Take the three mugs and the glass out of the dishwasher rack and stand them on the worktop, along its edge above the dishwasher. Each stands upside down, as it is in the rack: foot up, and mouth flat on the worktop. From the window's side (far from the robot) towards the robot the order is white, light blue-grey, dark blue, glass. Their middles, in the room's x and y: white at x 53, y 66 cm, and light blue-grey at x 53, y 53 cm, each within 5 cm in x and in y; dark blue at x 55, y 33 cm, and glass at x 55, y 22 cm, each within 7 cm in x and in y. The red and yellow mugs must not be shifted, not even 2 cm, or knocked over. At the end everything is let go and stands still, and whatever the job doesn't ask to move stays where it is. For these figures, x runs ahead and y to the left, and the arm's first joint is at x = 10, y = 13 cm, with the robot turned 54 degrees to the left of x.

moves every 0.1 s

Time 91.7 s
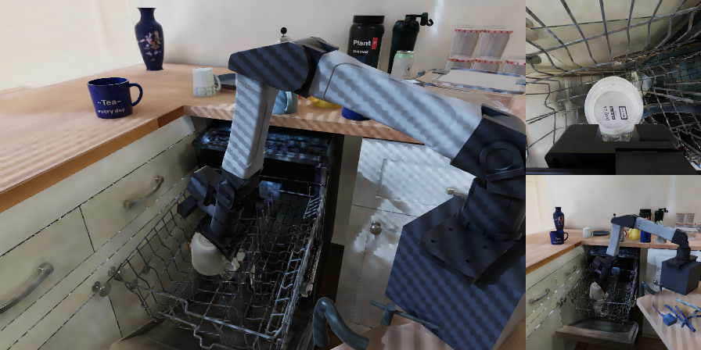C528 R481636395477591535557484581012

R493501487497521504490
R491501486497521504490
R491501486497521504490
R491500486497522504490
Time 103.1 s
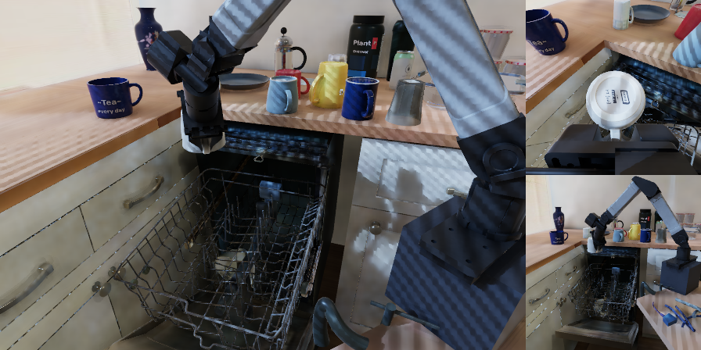C528 R470565408484567572597498523013

R522432568499489496490
R523439570500488497490
R521449565501488498490
R516459559502489498490
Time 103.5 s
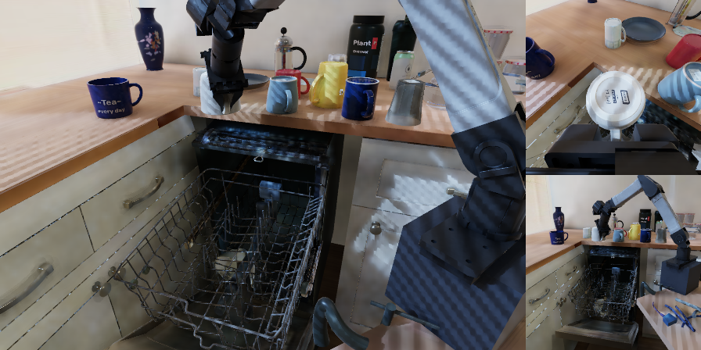C528 R479550432481570569596498528013

R511473546502490497490
R508487536500490496490
R505495522499492496490
R502495514500493497490
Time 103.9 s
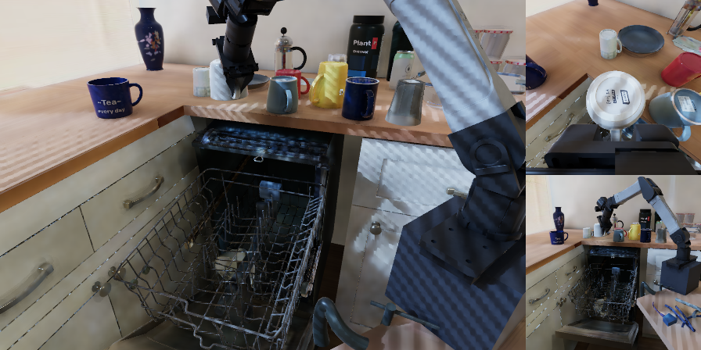C528 R483548444479573566594496534013

R498491508502495499490
R495485507504496501490
R494482508506498502490
R494482510506499502490
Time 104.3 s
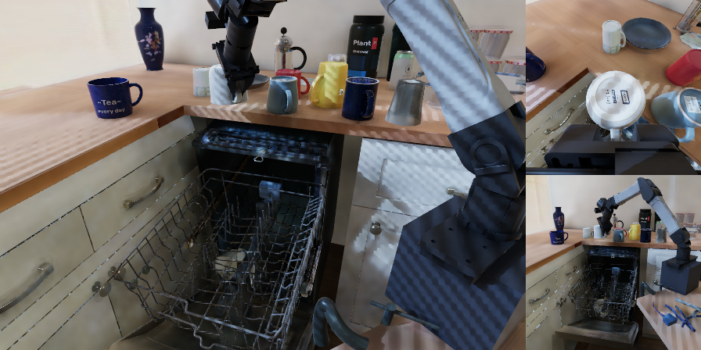C528 R484550443479575563593495538013

R495482510506500502490
R495482510507500502490
R496484509506500502490
R497488507505500502490
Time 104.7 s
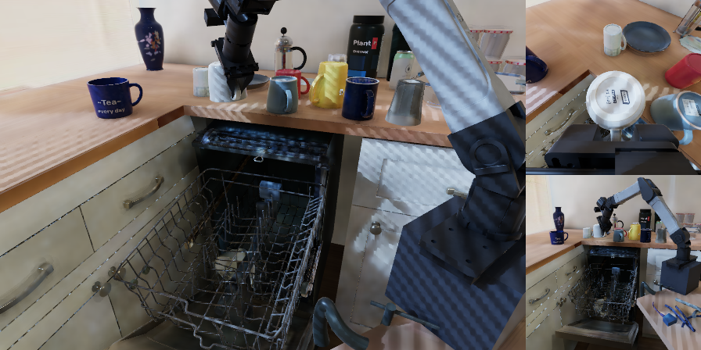C528 R483548444478574563592495538013

R497488507505501502490
R497489507505501502490
R498490506504501502490
R499491504503501502490
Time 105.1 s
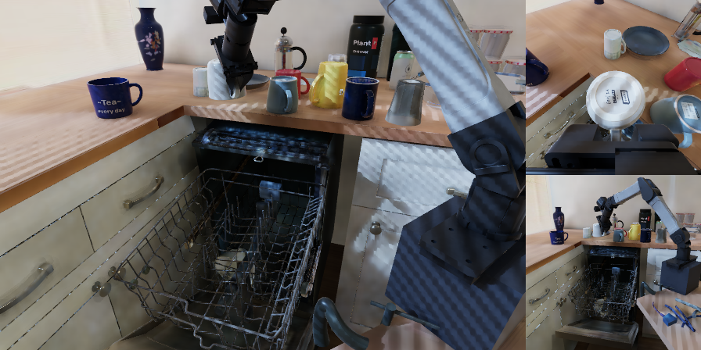C528 R482547445477572565592495538013

R499493502
R500494500
R500495500
R500495499
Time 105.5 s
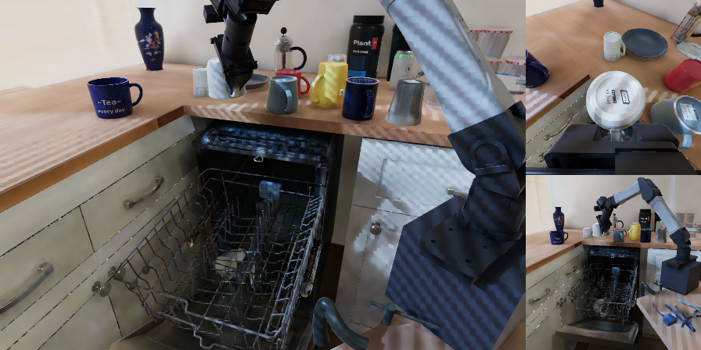C528 R482547446477571566592495538013

R500496499
R501496499
R500496499
R500496499
R501496499
R500496499
R500497499
R500498499
hold
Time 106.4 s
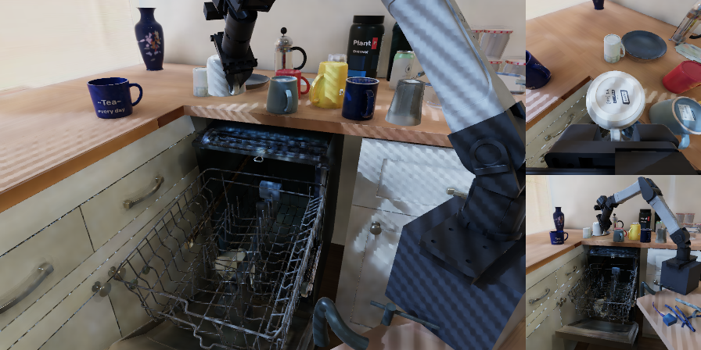C528 R482545446477571567592495538013

R501502499
R501502499
R501502499
R502504504
R504506510
R509513525498500501490
R514519540
R516529550497499501490
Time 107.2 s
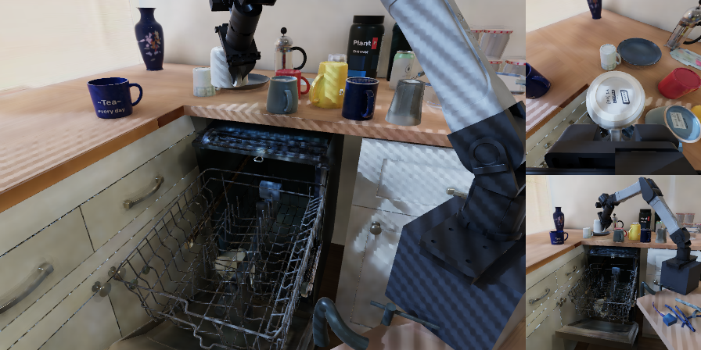C528 R483541451475568569593497536012

R518548549494498499490
R512566530491496496490
R505574512490494495490
R498567498491493495490
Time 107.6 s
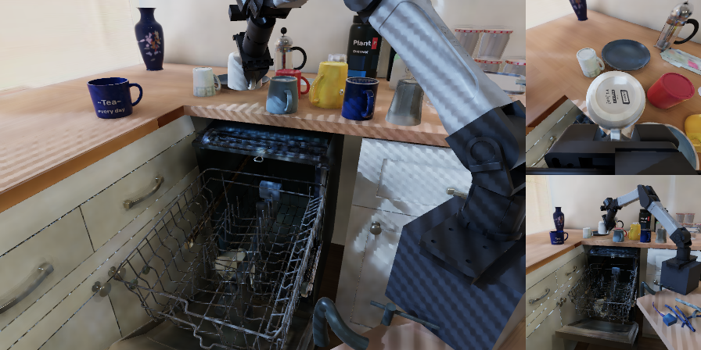C528 R492548467479568570595498531012

R490554493493493497490
R490543494495494499490
R491540495495494499490
R493541493494495498490
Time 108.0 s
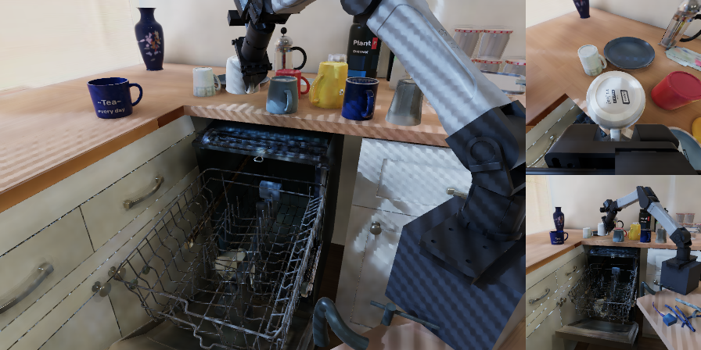C528 R491550467477568570594499533012

R494543491494495497490
R495543491494495497490
R495543491493495497490
R496540491493496496490
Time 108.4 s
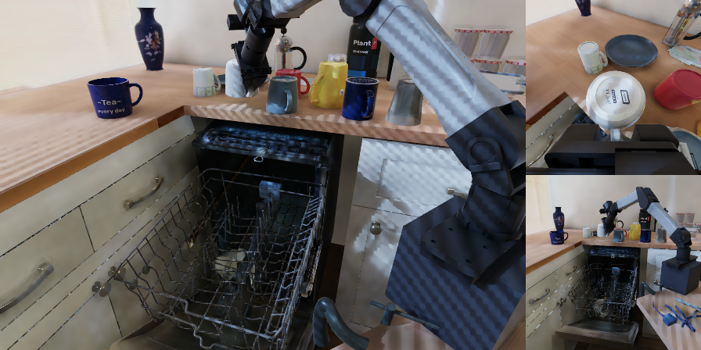C528 R490552467476568569594499534012

R497532492494497497490
R498518494497498498490
R498502497
R499502497
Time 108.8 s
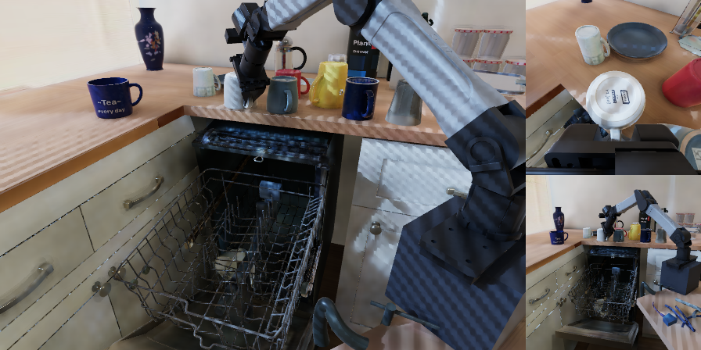C528 R490560466476571566593498536013

R501502497
R501502497
R502502497
R502502497
R502498497
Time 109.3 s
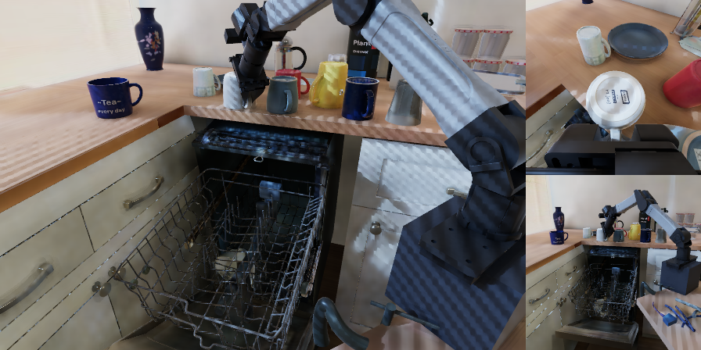C528 R489560466475570567593498537013

R502494497
R502494497498500499522
R502494497498500499522
R502494497498500499521
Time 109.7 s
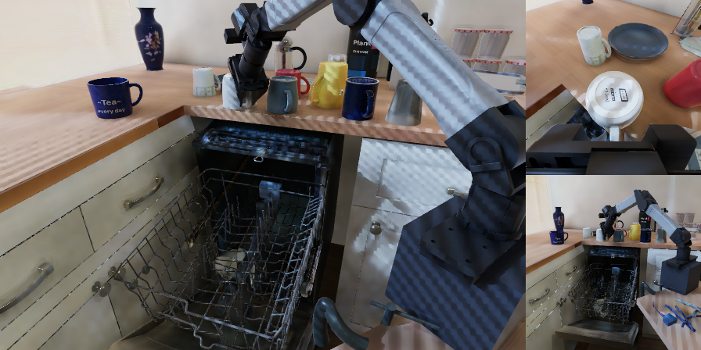C528 R489560466475570566593498537034

R503494497
R503494497
R504494498
R503494498
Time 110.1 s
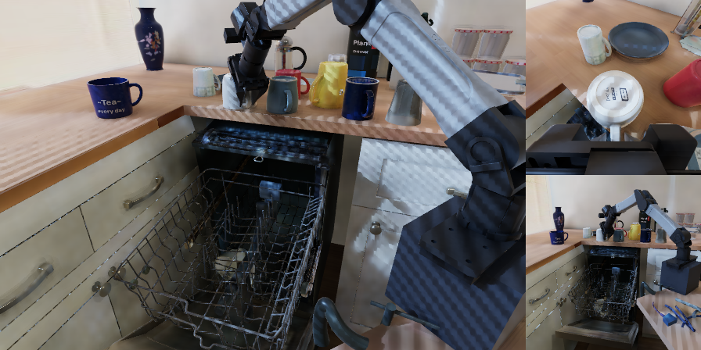C528 R489559466475571566593498537034

R503492497
R504491495
R506481489
R508470484
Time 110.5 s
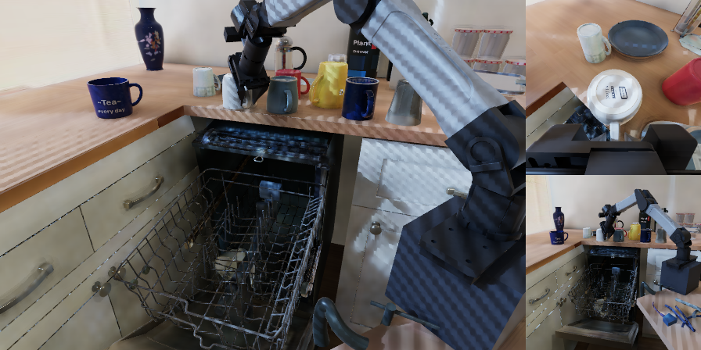C528 R490559465476572565593498537034

R511460476
R512456472
R513458468
R514462465
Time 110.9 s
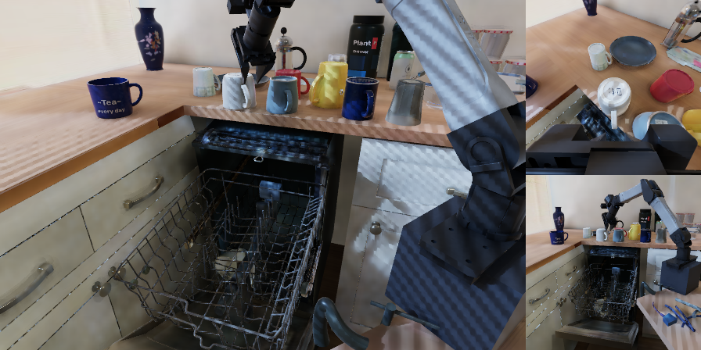C528 R493541457474570567593499538034

R514473467497501498500
R514480470497502498500
R512492477496502498500
R511502480496502498500
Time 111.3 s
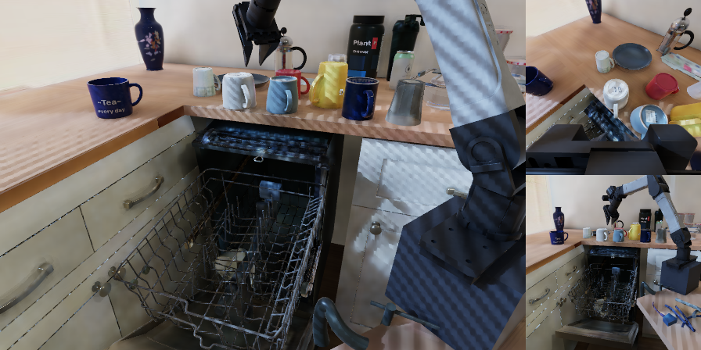C528 R494530450472569567592499539034

R509508487496503498500
R507511490496503498500
R506510493497503498500
R505508494498503499500
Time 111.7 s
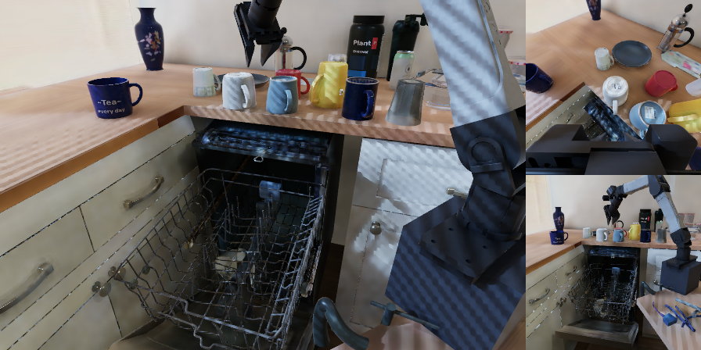C528 R495531449473571566592498539034

R504508495498503499500
R504508495498503499500
R504506496
R504504497
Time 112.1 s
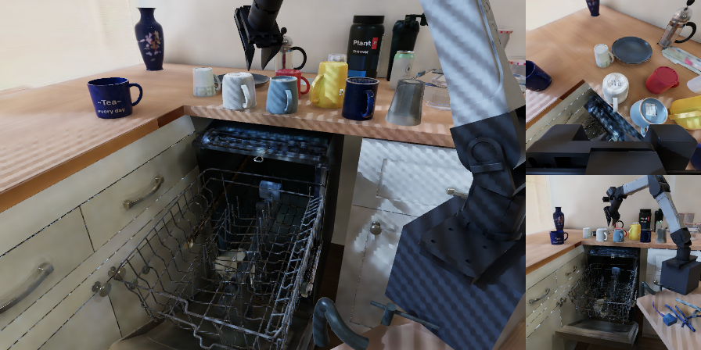C528 R496533447474572564592499538034

R503500499
R502497501
R501496501
R500497501
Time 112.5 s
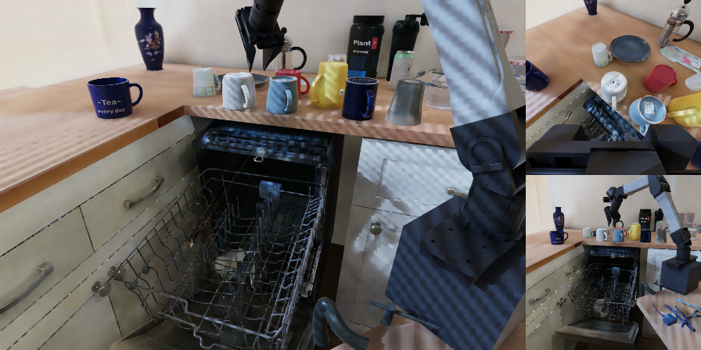C528 R497533447476572565593498537034

R500498501
hold
hold
hold
